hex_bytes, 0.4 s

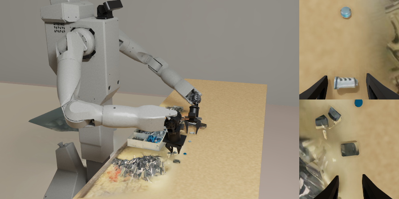R 129 792 1420, 10 95 30, 93 1 -36, 32. L 256 860 1780, -14 85 -51, -97 0 25, 52. Camera 874, 0 34 94, 100 0 0

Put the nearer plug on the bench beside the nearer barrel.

800800800800800800A228BF98D6467F48068077FE
